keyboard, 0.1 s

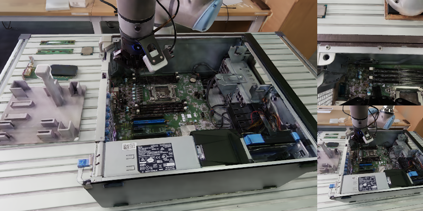R -38 399 450, -3 97 22, 99 0 13, 0. Camera 493, 5 78 63, 100 -7 0

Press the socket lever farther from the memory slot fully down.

> d5 w3 i1 x1
